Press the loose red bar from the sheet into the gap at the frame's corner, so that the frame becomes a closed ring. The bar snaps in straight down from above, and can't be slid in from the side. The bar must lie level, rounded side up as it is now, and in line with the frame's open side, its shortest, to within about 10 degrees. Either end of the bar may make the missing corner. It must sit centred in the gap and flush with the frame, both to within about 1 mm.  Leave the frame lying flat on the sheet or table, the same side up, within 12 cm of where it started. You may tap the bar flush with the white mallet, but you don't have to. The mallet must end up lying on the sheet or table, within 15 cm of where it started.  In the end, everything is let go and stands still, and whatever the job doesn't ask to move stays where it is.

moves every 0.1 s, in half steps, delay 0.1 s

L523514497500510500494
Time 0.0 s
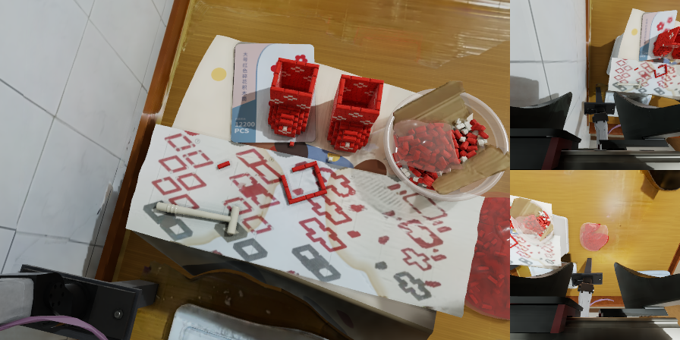C574 R631581262512588546598497479087 L409581306506589546599501485087

L543528495501518502494
L564536493503526503485
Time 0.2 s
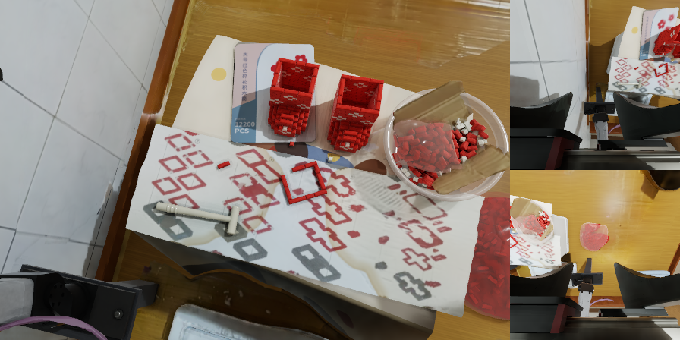C574 R631581262512588546598497479087 L411584306507589544598501482084

L569532489505530502488
L570530486507530501493
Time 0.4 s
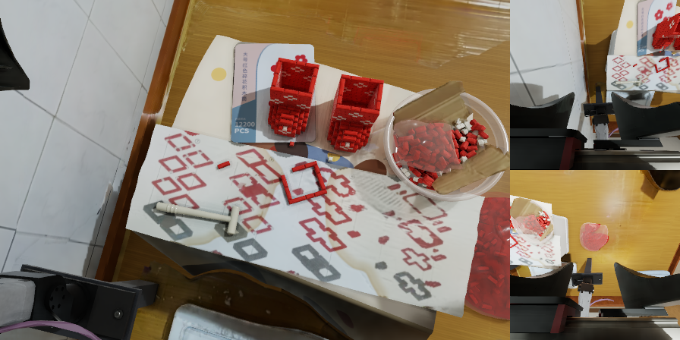C574 R631581262512588546598497479087 L417588306510590542596501474074

L547518489507520501500
L547520489507522501488
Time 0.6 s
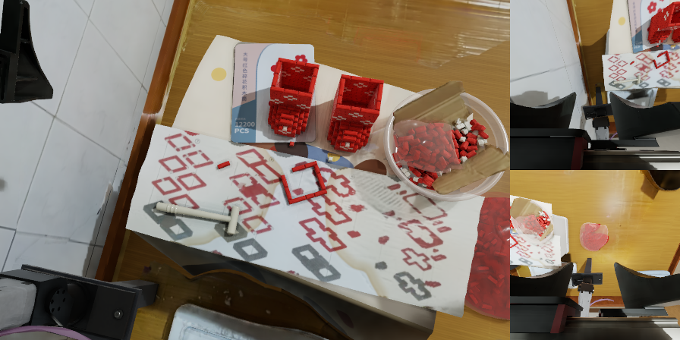C574 R631581262512588546598497479087 L423592305514590541594501466070

L553524491510524503488
L565534489507530501493
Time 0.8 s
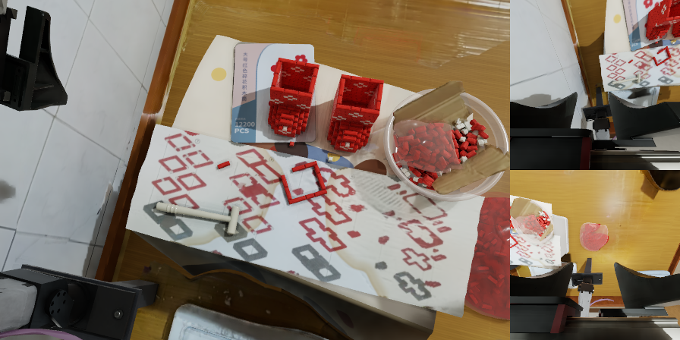C574 R631581262512588546598497479087 L427595304515590541592502461062

L546522490507522501500
L544524493507524501488
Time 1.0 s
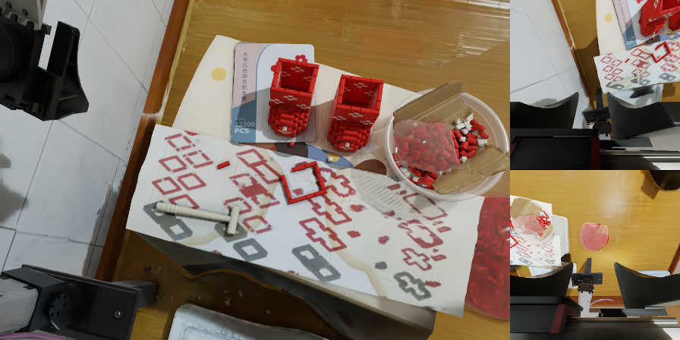C574 R631581262512588546598497479087 L433598303518590540588503453059

L553526493509528501488
L565536490507534501493
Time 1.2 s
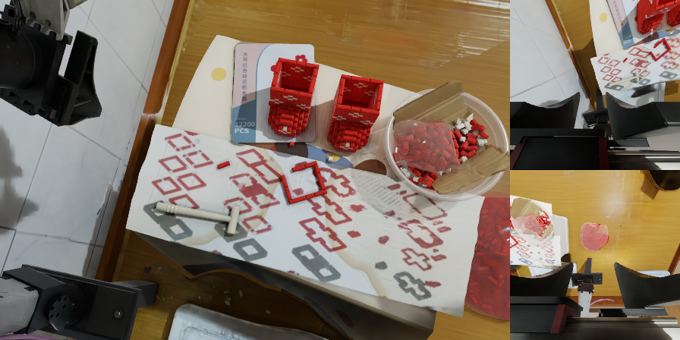C574 R631581262512588546598497479087 L436601303520590539586503449050

L546524492507526501500
L545526494507526501488
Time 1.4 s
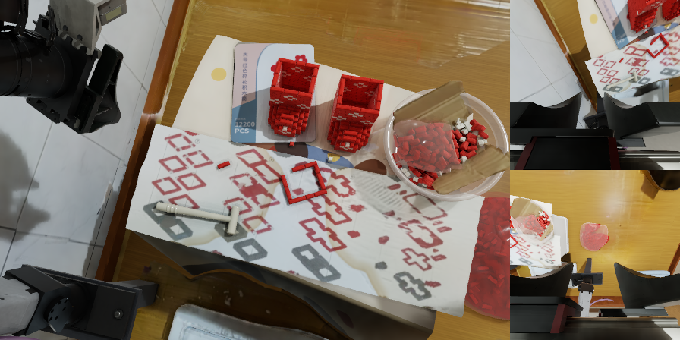C574 R631581262512588546598497479087 L442605302523590538581504442047

L552534496507528501488
L564546493505534502493
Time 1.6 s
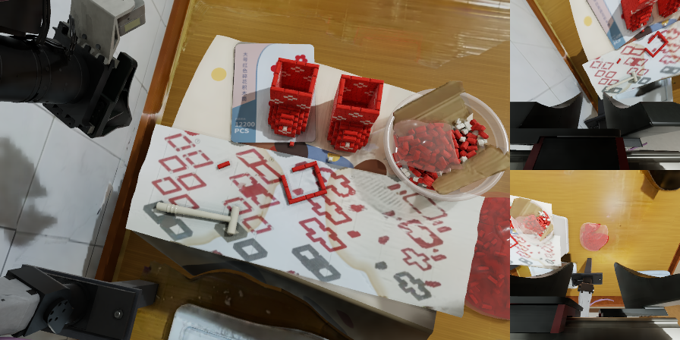C574 R631581262512588546598497479087 L446608302525589538578504437038

L545536494503526503500
L543542495502528506490
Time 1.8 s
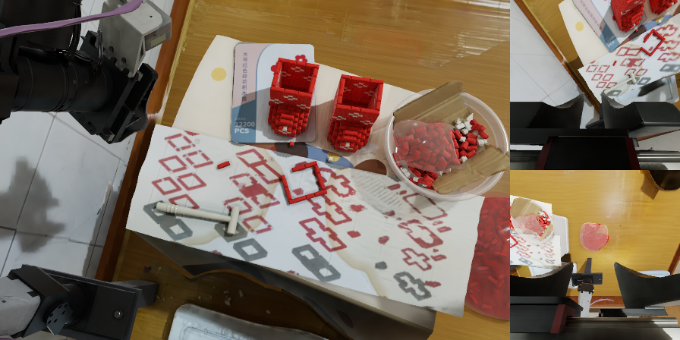C574 R631581262512588546598497479087 L450611301528589537573505431035

L550546497504530505490
L563556496504536505494
